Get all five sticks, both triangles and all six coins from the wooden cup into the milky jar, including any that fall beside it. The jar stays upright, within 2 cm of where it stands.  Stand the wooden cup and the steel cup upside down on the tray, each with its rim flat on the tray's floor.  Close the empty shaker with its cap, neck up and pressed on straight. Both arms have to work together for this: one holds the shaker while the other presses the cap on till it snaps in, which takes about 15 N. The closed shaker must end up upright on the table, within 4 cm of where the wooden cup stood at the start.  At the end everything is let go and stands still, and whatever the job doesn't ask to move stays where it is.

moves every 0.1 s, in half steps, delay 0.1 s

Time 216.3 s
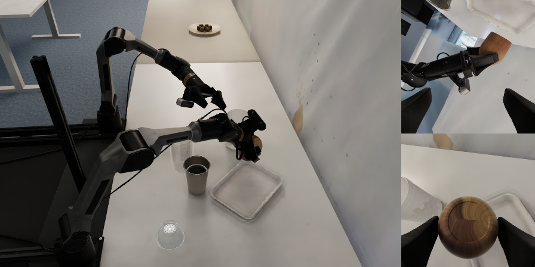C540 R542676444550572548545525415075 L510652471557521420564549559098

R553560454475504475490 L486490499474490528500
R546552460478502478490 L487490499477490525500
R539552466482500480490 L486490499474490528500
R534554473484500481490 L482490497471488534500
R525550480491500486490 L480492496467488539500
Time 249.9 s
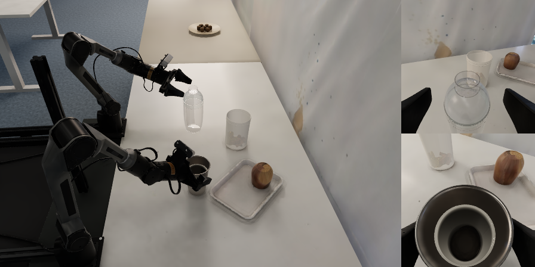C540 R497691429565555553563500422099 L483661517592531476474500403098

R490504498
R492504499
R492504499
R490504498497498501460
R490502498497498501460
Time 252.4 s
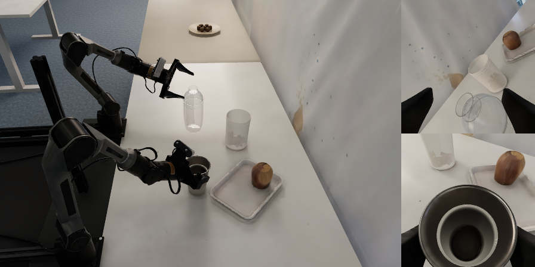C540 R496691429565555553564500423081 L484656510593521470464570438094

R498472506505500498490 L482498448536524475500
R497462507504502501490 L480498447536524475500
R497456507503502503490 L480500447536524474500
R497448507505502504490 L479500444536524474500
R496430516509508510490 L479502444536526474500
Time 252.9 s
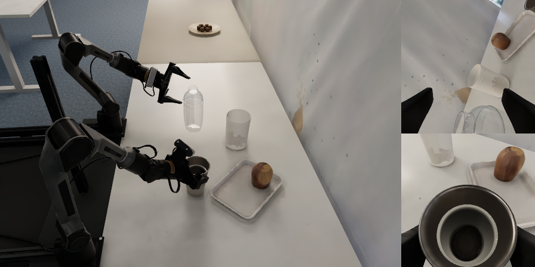C540 R496690428563559550562501422081 L481656501590517460468589466094

R496410526513512516490 L477502445534526475500
R492398536517514522490 L477504445534526475500
R487396538520516525490 L475506445534526475500
R481408536520516530490 L473506444534526475500
R477420532519518533490 L472506446534526473500
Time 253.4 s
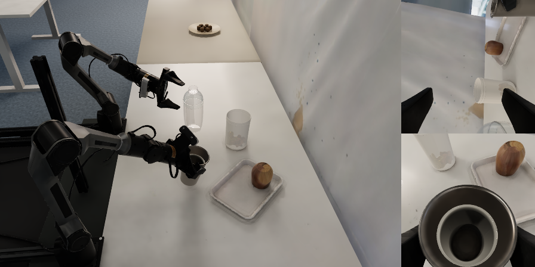C540 R493680432555569547552516416081 L477657492585514449481598495094

R474428528519512533490 L472508446533526472500
R472432528523512535490 L470508445533526472500
R473434530529508535490 L469510447532526474500
R476434529532506534490 L471510450532526474500
R479436526532504532490 L471510450532526474500
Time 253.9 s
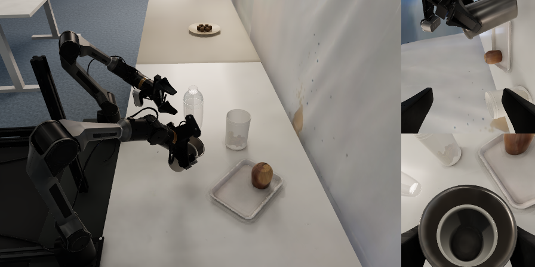C540 R488673437539578549537536414081 L473658483578514438500598522094

R477440525534502533490 L471512450533528472500
R477446525534500533490 L469514449533528472500
R476450527534500533490 L468516451533528472500
R476448527536498534490 L469518453532528474500
R476446527539498533490 L470522456532526474500
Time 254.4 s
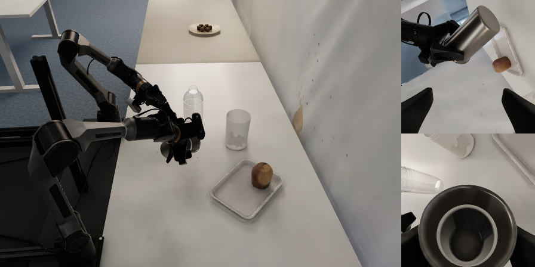C540 R484668440521575563521559422081 L468659474568514428525588541094

R477444525538496530490 L469522458532526474500
R479444526535496527490 L473522459532526474500
R483450521526496517490 L479520472522520483500
R484454517520496510490 L484518476521518485500
R486458514517496507490 L486518475519518484500
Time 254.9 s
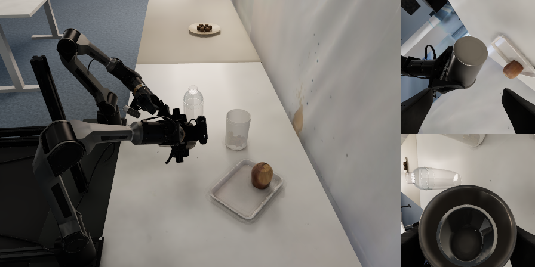C540 R482663443508566574508574433081 L463661467559518421547572551094

R489460513516496504490 L490516477519516486500
R489464513514496503490 L490514481515514489500
R489466513513498501490 L493512486511510494500
R487472510510498502490 L493510491505508498500
R488480508507498503490 L495508496
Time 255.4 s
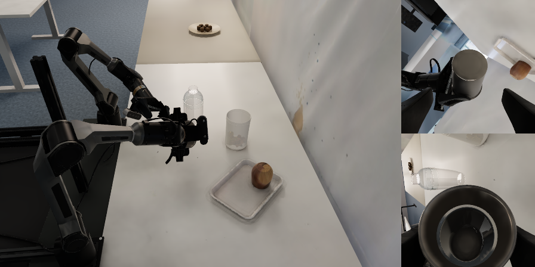C540 R482662443507564576506576436081 L462663464554521418557562553094

R486486507505496504490 L495506496499502502500
R487488506505496504490 L495504496
R487486506505498504490 L495504496
R486480507507498503490 L496504499
R487478506507498503490 L496504499
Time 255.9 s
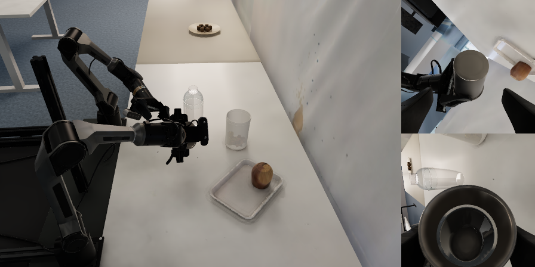C540 R482663444506564576506576435081 L462663463553521418558562554094

R487478506506496502490 L497502497
R486478507506496500490 L495504496
R486476507508498501490 L495504496
R487476506508498501490 L497502497
R489476506508496501490 L495502496
R488474508508496501490 L497504497
R488474508508498501490 L496504499
R488472508508498501490 L496504499
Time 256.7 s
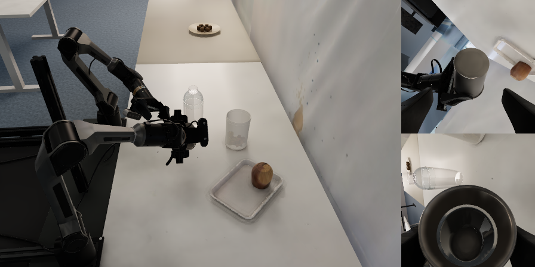C540 R482664443506565576505576435081 L462663463553521418558562554094

R488472508508498501490 L497504497
R488472508508498501490 L495502496
R488472508508498501490 L499506491496502500500
R488472508508498501490 L503508486494502500500
R488474508506498500490 L515516474492502499500
R491476507506498500490 L523520464491502501500
R493482506 L529526454491500501500
R496486505 L531524454494498500500
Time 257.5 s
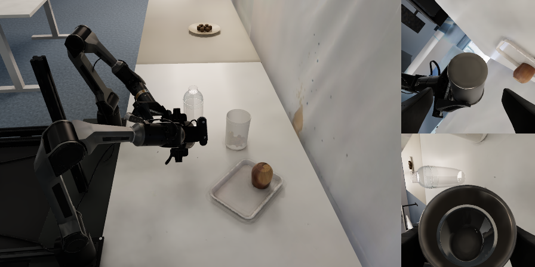C540 R481663444505564577505577436081 L464665459552519417559563551094

R497488503 L527516465
R497488503 L524512471
R497488503 L520510471
R497488503 L517510472
R497488503 L517510479
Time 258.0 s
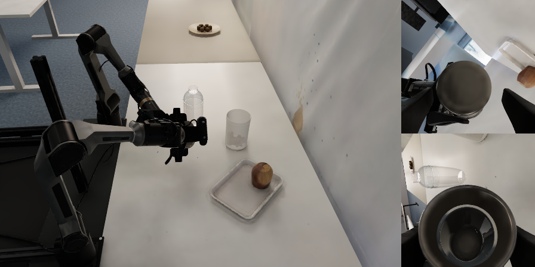C540 R481663444505563577505577436081 L469668452553517417559564550094

R497488503 L516510483
R497490503 L513512484
R499492504 L511510483
R499496502 L508510486
L507508488
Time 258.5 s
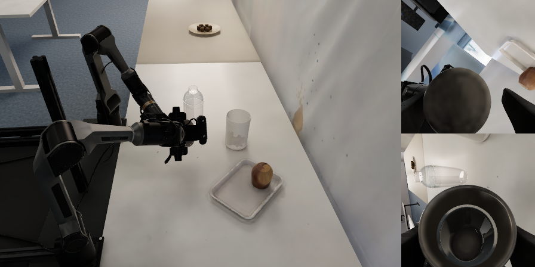C540 R480661444505563578505578437081 L471669449553517417559564550094

L502506494
L497506497
L496506499501500503460
L496506499499500502460
L498508499501500503460
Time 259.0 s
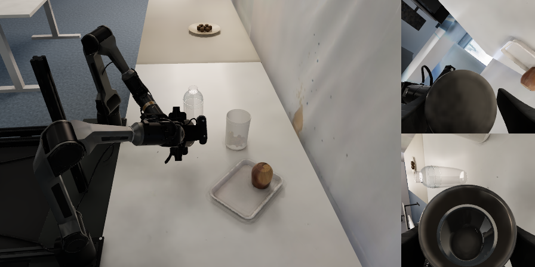C540 R481661444505563578505578437082 L471668447552516416560563549074

L500514504502498505460
L500514504502498505460
L500514504502498505460
L500514504
L500514504
L500514504
L500514504
L500512504
L501512503
L501512503
L500512504
L501512503
L501512503
L501512503
L501512503
L501512503
L501510503
L501510503
L501510503
R498506499499498502490 L500492500496500499490
R496514499497498503490 L501476498491502494490
R496518499496498505490 L500466496490502492490
R494522498496498505490 L500456494487502489490
R497522497496498505490 L500458494487502490490
R497522497496498505490 L500460494487502490490
R497522497496498505519 L500460494487502490490
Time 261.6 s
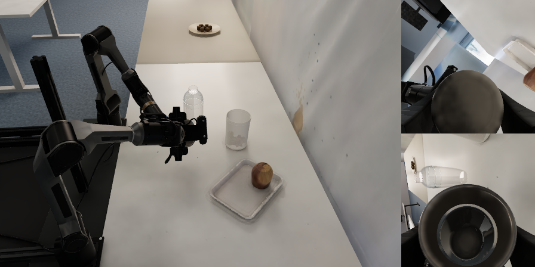C540 R481661444505563578505578437081 L471668447552515416560563548069

R496522499496498505519 L500460494487502489490
R496520499496498505517 L502460494489502489490
R507524494494502500500 L501450492486504486490
R509526493492504499500 L501446492486504486490
R511526494492504499500 L500446489485504483490
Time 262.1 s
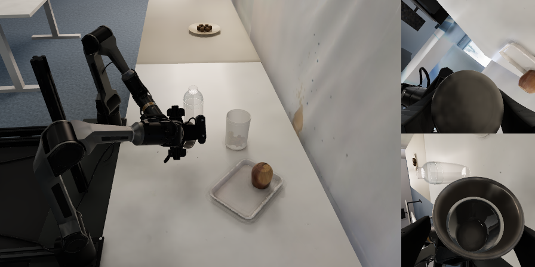C540 R479661445502561579504579439099 L471670448552518417557565550069

R511526494493504497500 L499444487486506481490
R512520485493502497500 L497442486486506481490
R511516478493502497500 L497442486486506481490
R508502462493502497500 L501442486484504485490
R511490446491504494500 L505442483481502488490
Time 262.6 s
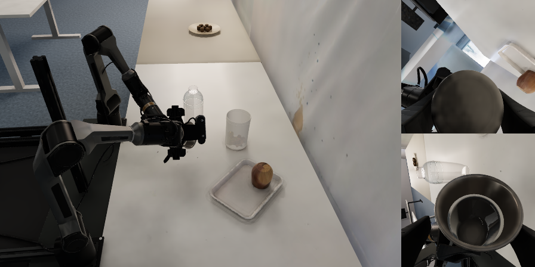C540 R478660444501561579503579439099 L471670448553518417556565550069

R512484425487508490500 L515440478475498497490
R515486413480510486500 L526436472471494503490
R521500405472514478500 L537428465466490510490
R525510398467518474500 L545422464463486513490
R526520424473514481500 L532422468466490504490
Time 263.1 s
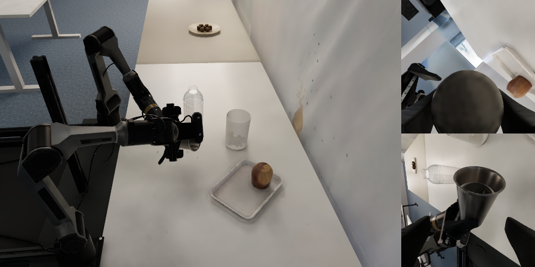C540 R478651431509565576507575435099 L476672447557522421542575551069

R527528420471516480500 L532424468466490504490
R530532413468518479500 L534424464465490506490
R527532422471518482500 L529422466468494500490
R533530416470520479500 L533420466465492501490
R539530408469522475500 L536418463464490505490
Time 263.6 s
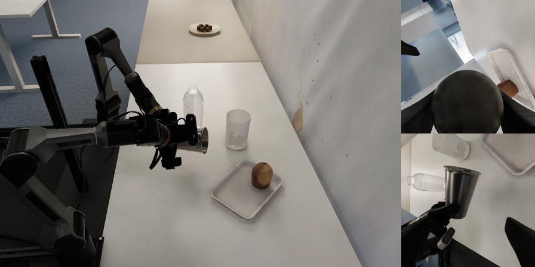C540 R479650418522573565512564424099 L482672444563524426521586547069

R537528418472518478500 L529418464467492502490
R539526412471520476500 L532416463464490503490
R540526406469520475500 L534416462464490505490
R537524418472518478500 L530416462466492499490
R537522412468518477500 L534414462465490501490
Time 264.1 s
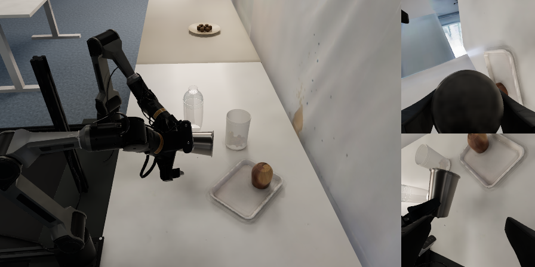C540 R482650404538577552511552415099 L488672441568528432500592538069

R538520403465518473500 L535414460464490505490
R536520415470516477500 L530414462466492499490
R537520412468518477500 L533412461465490501490
R538518405467518474500 L535412460464490503490
R533516416470516477500 L532412463466492499490
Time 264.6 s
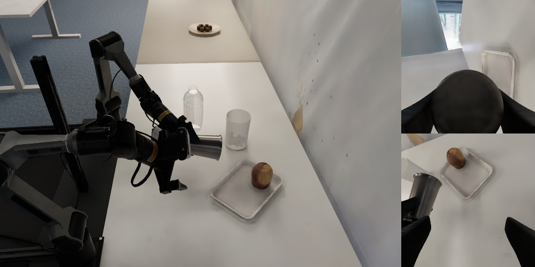C540 R485650391552577536508538408099 L493673438571533437480594528069

R532514414468516477500 L535410460462490502490
R532512414468516477500 L539410457461488506490
R530512424471514480500 L544408453459484512490
R527510438474510483500 L547408452456484513490
R521512457481506488500 L549408453456484513490
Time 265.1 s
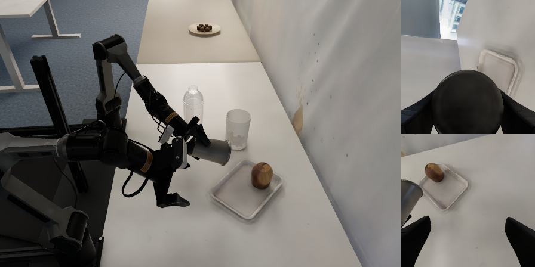C540 R488650378564574520503524403099 L500673435572540443459590511069

R519512469486504492500 L549408453456484513490
R522496477488502487500 L547408452458484513490
R528480479488502480500 L547406452458484513490
R528482479490502483500 L547406452458482513490
R525490480490502487500 L547406452456482513490
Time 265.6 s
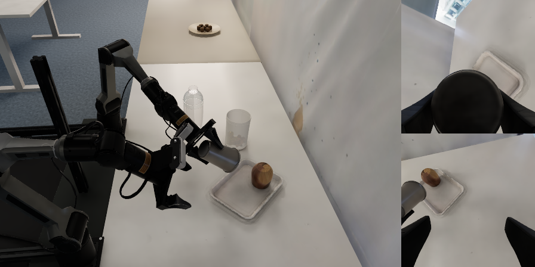C540 R490649375568571518502522402099 L509673430571549449437577487069

R521500480490502492500 L545406451456482513490
R520504482490502492500 L545406451458482513490
R520504482490502492500 L546406454459480512490
R519504484490502492500 L546406454459480512490
R517506483490502494500 L547408456458478509490
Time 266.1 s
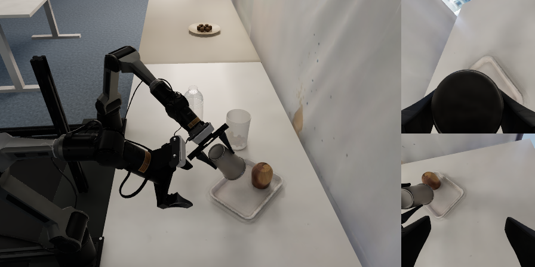C540 R490647375570570517503521402099 L517674426567559454425555463069

R517506483490502494500 L547408458460478510490
R517506483491502494500 L548410461460476510490
R517506483491502494500 L549410464460476508490
R517506483491502494500 L551412469460474508490
R517506483490502494500 L553414474460474508490
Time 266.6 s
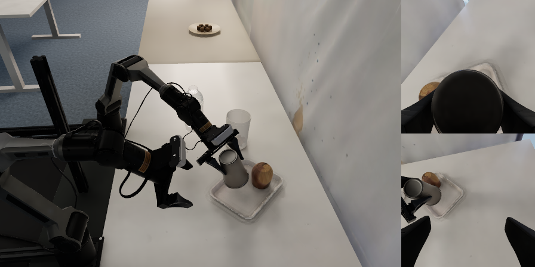C540 R490647375570570517503521402099 L524676421562567458426530440069

R517506483490502494500 L554420478460474508490
R517506483490502494500 L554424483461474506490
R517506483491502494500 L550434483465478501490
R517506483491502494500 L545440484469482496490
R517506483491502494500 L535448482475490488490
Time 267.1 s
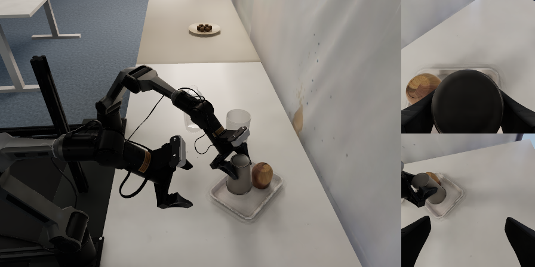C540 R490647375570570517503521402099 L532681420556573461438507422069

R517506483490502494500 L530454480480496481490
R517506483490502494500 L527452476482500476490
R517506483491502494500 L527448474482500474490
R517506483491502494500 L527436476482500474490
R517506483491502494500 L525422475482502474490
